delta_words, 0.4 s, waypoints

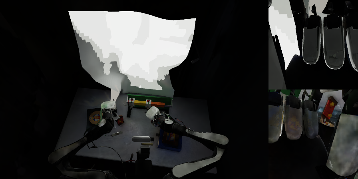R 129 1148 490, -28 93 -22, 52 -5 -86, 36, tips 44 102 69, 47 40 77, 26 76 7, 41 75 -8, 54 72 -21. L -134 1005 481, 71 67 22, -30 0 95, 26, tips 47 -96 66, 45 -44 70, 25 -71 7, 30 -78 -18, 50 -69 -22. Camera 1288, -1 83 56, 100 2 0

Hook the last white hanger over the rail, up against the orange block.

R right 17 up 70 away 8 tipnear 6 cw 9 tipleft 27 close 36 L left 2 down 1 tipaway 0 open 6t500500500i500499500r500500500
